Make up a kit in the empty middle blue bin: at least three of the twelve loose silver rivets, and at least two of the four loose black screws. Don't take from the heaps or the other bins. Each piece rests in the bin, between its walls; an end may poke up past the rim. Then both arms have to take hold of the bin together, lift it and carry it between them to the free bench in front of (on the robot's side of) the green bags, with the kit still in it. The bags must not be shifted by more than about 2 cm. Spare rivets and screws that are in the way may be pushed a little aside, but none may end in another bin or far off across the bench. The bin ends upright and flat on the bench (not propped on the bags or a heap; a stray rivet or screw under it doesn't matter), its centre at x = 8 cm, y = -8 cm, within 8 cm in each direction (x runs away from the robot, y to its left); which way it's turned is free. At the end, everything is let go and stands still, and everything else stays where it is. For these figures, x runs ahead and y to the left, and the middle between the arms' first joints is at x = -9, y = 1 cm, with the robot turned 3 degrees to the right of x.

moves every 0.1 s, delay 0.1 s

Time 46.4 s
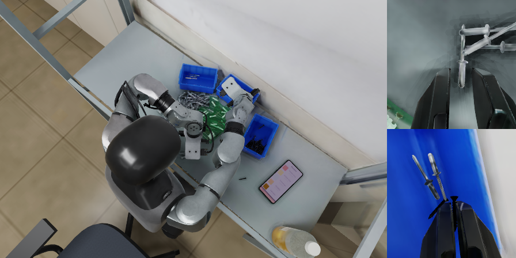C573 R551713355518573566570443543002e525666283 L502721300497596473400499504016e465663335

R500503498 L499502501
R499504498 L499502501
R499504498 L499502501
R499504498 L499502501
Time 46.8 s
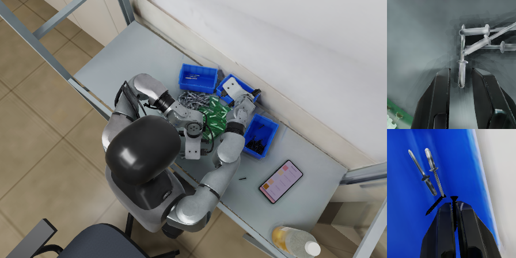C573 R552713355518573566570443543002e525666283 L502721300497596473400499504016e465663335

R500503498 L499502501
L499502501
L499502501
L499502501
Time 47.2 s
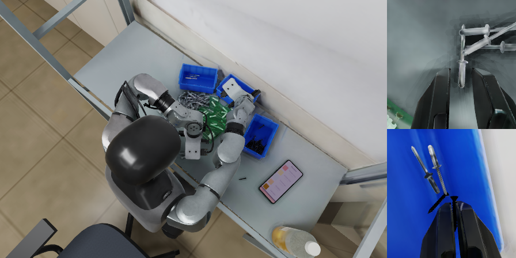C573 R552714354518573566569443544002e525667283 L502721300497596473400499504016e465663335

L499502501
R500500500500500500515 L499502501500499500484
R500500500500500500515 L499502501500499500484
R500500500500500500512 L498502501500499501494
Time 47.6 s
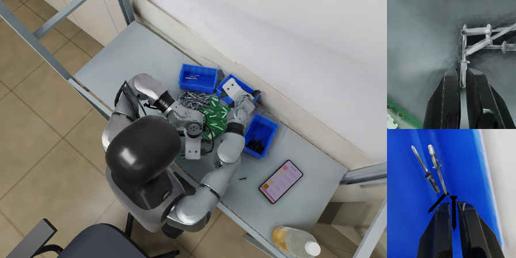C573 R552714354518573566569443544010e525667283 L502721300498596473400499504005e465663335

L498502502
L498502501
L498502501
L498502501
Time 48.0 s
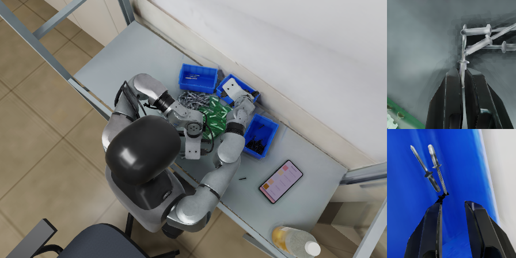C573 R552714354518573566569443544016e526667283 L502721300498596473400499504003e465663335

R499495499500499501500 L498502501
R499491497 L498502501
R497483495498497505500 L498501505
R493479494497494507500 L499500509
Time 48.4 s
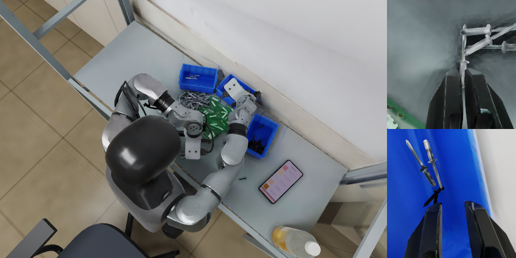C573 R553712353518574565570444545016e528665281 L502721300498596473400499504003e465663335

R494476491497493509500 L499499514
R496476489498493509500 L500498517
R496480486498493510500 L501487513502499499497
R498483484498493510500 L502477507502498497497
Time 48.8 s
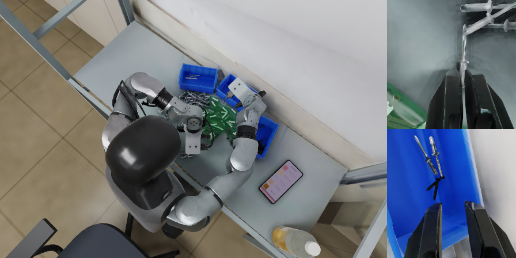C573 R553705348507578562571453552016e534661277 L502721305498596473400498502004e463662336

R499487484499492509500 L510470510504496493497
R499491484500493509500 L517469517505493491497
R499494488500494507500 L518474519505493491497
R500495488500495507500 L521481523505492490497
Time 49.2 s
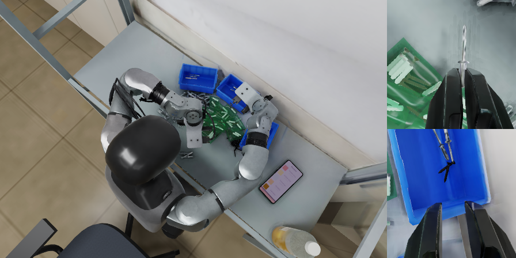C573 R555702341495580559572462558016e539659272 L505713311506598479400505496004e461658337

R500495488500494507500 L525487528506491490497
R503495487500496507500 L525490528506492490497
R503495487500496507500 L528490531507492489497
R504495486500495508500 L529490532508491488497
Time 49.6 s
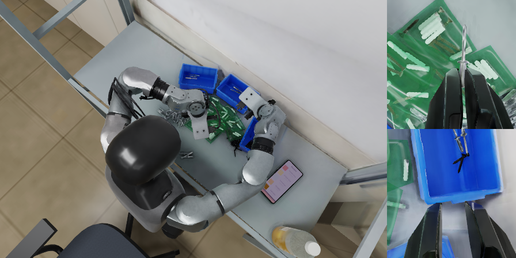C573 R555702336485581556570468564016e541659269 L511710319516598486402514486004e460657337

R504495487500496507500 L528490530507492489497
R503495489500496507500 L527490530507492489497
R503495489500495507500 L529490533507492488497
R503496491500496507500 L527490530507492489497
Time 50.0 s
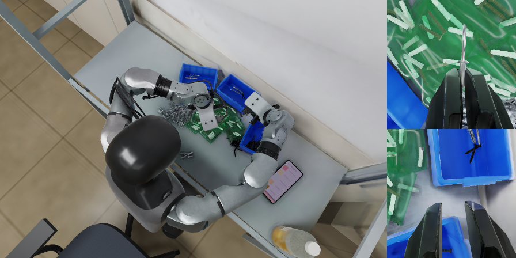C573 R556702331476582553569476569016e541659267 L520709330527596497406526477004e462657336

R502496495501498504500 L527490531507491489497
R500496499502499502500 L528490532507491488497e510508497
R499496502 L526490531507492489497e509509497
R498497503 L526488533508491489497
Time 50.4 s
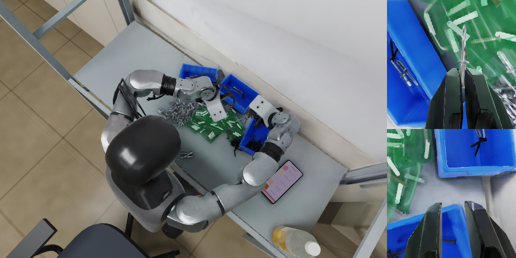C573 R558701328472581552568479570016e541660269 L528709340537593508413538469004e465659335

R499497503 L528486534508491488497
R499497502 L525489532507492489497
R499497502 L524489532508490488497
R499498502 L524489532509489487497
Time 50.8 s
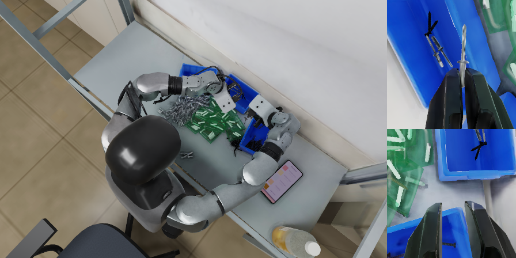C573 R557701329471580552568478570016e541660269 L536707351546587520421550464004e469662333

L518490522506492490497
L511501515503495494497
L508510508502498497497
L509514504
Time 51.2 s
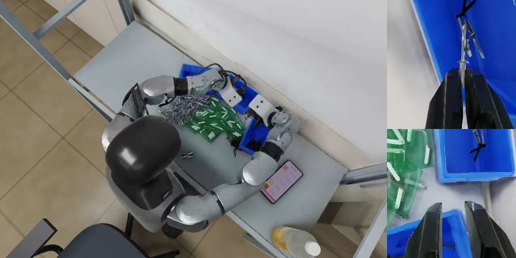C573 R557701329471580553568478570016e541660269 L541708358551581529429559461004e473664331

L506507505
L505505504
L505505503
L505506501
